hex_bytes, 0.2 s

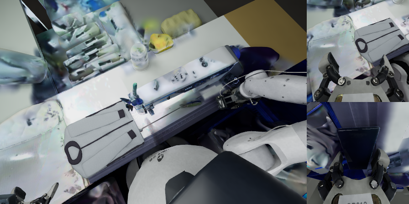R 433 807 237, 0 100 0, -23 0 97, 86. L -424 617 -142, -8 56 82, 99 0 10, 126. Camera 816, 0 96 27, 100 0 0

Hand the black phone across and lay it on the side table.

8008008007F780580091B800800800800800800000
